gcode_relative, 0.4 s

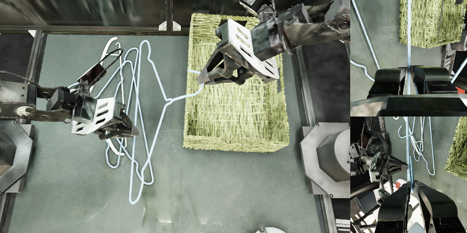R 98 -73 302, -1 69 -72, 0 -72 -69, 2. L 32 74 168, 0 -71 -70, 1 -70 71, 3. Camera -117 -18 710, 33 -1 -94, 1 -100 1

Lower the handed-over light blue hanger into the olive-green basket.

T1 G91 G1 X-0.2 Y0.0 Z0.0 A0.0 B0.1 C0.0 S0.0
T2 G91 G1 X-1.3 Y0.3 Z-1.9 A0.2 B0.4 C-0.2 S27.6
